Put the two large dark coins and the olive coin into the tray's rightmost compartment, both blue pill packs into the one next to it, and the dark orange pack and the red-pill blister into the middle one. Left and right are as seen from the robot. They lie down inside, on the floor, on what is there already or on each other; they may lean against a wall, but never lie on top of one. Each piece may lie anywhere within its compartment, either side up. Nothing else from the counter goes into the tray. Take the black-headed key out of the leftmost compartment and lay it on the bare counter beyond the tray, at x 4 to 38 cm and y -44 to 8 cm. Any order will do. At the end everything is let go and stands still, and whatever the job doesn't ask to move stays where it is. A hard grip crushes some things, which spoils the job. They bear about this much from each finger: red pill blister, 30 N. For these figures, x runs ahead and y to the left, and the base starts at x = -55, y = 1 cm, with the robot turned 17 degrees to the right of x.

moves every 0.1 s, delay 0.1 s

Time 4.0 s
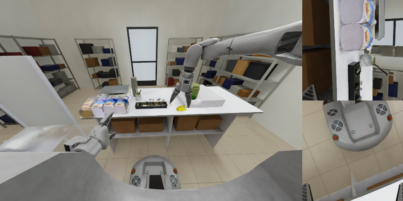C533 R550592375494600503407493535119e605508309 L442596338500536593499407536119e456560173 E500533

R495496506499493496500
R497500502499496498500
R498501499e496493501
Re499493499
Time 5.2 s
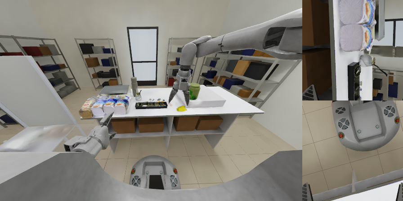C534 R551590379498600502404497528119e600503314 L444595340500536593499407536119e458559174 E500533

B521504509
B521505509
B521505509
B522505509
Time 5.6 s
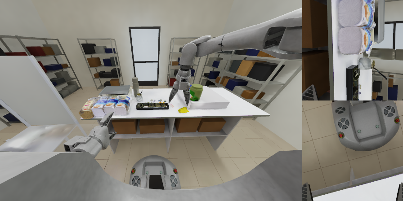C533 R550592379498600502404497527119e601504315 L444597339499536593498407536119e460560174 E500533

B522505509
B522505509
B522505509
B522504509
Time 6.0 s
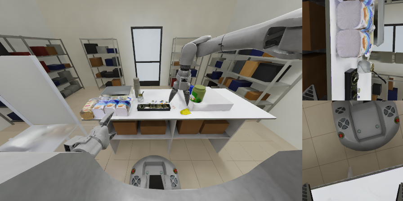C533 R549593380498600502404497527119e600506316 L443598339499536593499407536119e458562174 E500533

B522504509
B522504509
B522505509
B521505510
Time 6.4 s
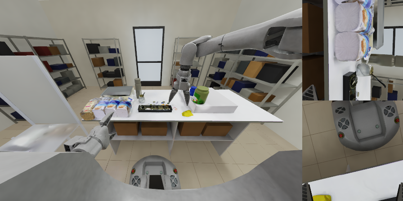C533 R549592381498600502404497528119e599504317 L443596342500536593499407536119e456560177 E500533

B521505510
B521505509
B521505509
B522505509
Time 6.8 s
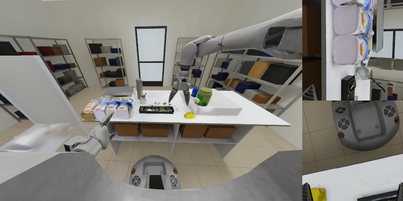C534 R551593379498600502404497527119e601506315 L445598339499536593499407536119e459562174 E500533

B522505509
B522504509
B522504509
B522504509
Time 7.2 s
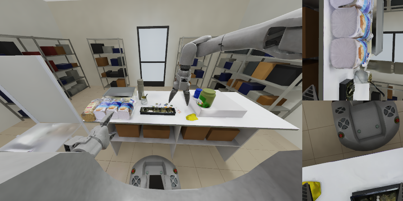C533 R549592378498600502404497527119e599505314 L442597339499536593499407536119e457561173 E500533

B522505509
B522505509
B522505509
B522505509
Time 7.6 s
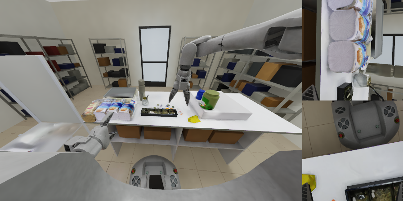C532 R549589380498600502404497528119e598502316 L442594341500536593499407536119e456558176 E500533

B522504509
B522504510
B522504509
B522505509
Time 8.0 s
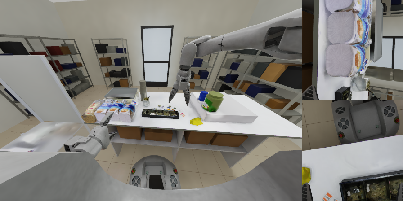C533 R548591381498600502404497528119e597504316 L441596342500536593499407536119e454560177 E500533

B522505509
B521505509
B521505509
B521504509
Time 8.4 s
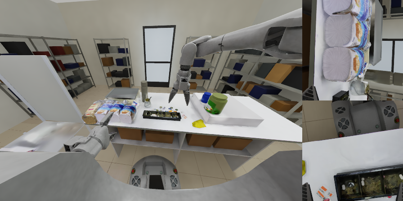C533 R551591377498600502404497528119e601503313 L445595338499536593499407536119e459559173 E500533

B522504509
B522504509
B522504509
B522505509
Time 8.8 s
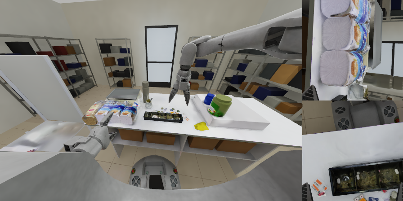C533 R554587382498600502404497528119e604500318 L447592343499536593499407536119e461556178 E500533

B522505510
B522505510
B522505509
B522504509
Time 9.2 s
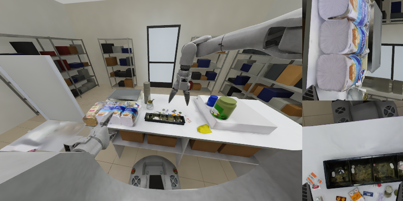C533 R553590381498600502404497526119e604503318 L447595341498536593498407536119e463559175 E500533

B522504509
B522504509
B522504509
B522505509
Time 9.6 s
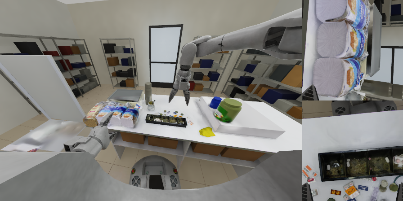C533 R549588377498600502404497527119e599501312 L442593337499536593499407536119e457557172 E500533

B522505509
B522505509
B522505509
B522504509
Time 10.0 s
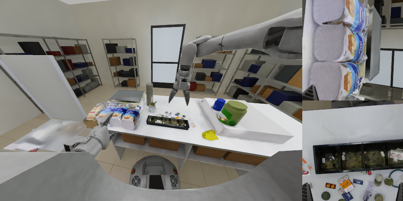C533 R550591383498600502404497527119e600504319 L444596343499536593499407536119e459560178 E500533

B522504509
B522504509
B522504509
B522504509
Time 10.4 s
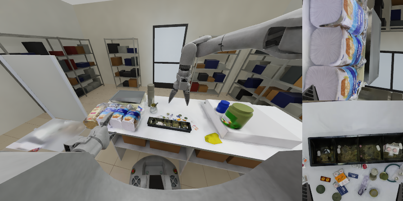C533 R549592378498600502404497527119e599505314 L443597339499536593499407536119e458561174 E500533

B522504509
B522504509
B522505509
B521505510
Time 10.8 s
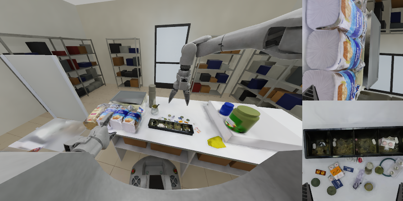C532 R551590381498600502404497527119e601503317 L445595341499536593499407536119e460559175 E500533

B521505510
B522504509
B522504509
B522504509
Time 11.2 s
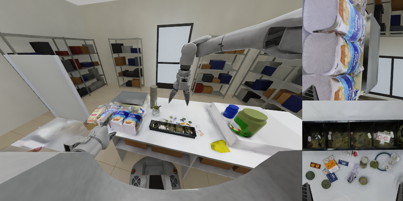C532 R550587382498600502404497528119e600500318 L443592343499536593499407536119e457556177 E500533

B522504509
B517503507
B512503504
B507502502
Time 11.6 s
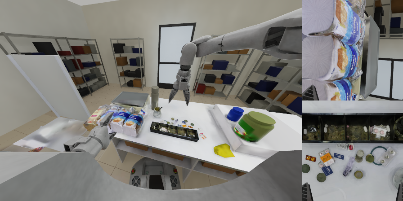C533 R548589378498600502404497528119e598502314 L441594339499536593499407536119e456558174 E500533

hold
hold
hold
hold
R509500501500504500460
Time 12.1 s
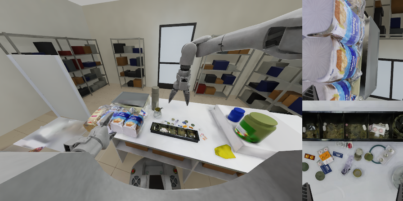C533 R548589378498600502404497528119e598502314 L441594339499536593499407536119e456558173 E500533

R518500503500507500460
R529500504500510500460
R535500505500512500463e512489489
R529499505500510500471e508486491
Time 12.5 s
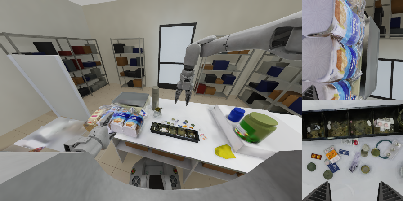C533 R556590378498600501407498537056e601502312 L441594339499536593499407536119e456558173 E500533

R527494509502507500493
R531498508501507500500
R538503507500509500500
R526503504500506499500e504493495
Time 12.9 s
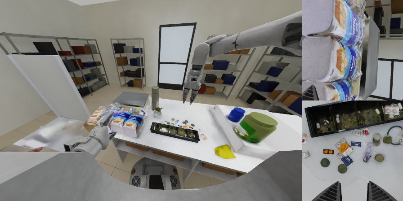C533 R566590381498600502411497546036e604499309 L441594339499536593499407536119e456558173 E500533

R517517501500506499500e502493497
R509523504501507500500
R511530503500508500500
R508536500500508500500
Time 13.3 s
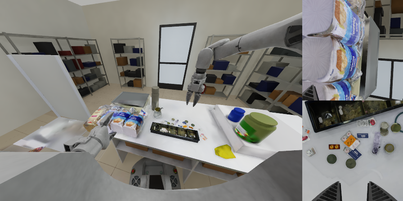C533 R575596382498600503417497556036e606499307 L441594339499536593499407536119e456558173 E500533

R504540499500509500500e500507502
R502541497499509499500e498507504
R499525499499505499500
R499527498499505500500
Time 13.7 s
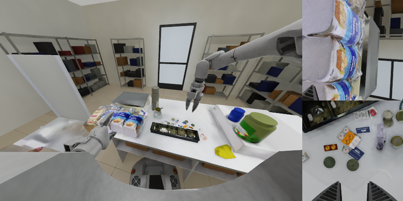C533 R577610383499600503424497565036e606503308 L441594339499536593499407536119e456558173 E500533

R500533499500508500500
R501536497499508500500
R499527496499505500500
R500522497499506500500
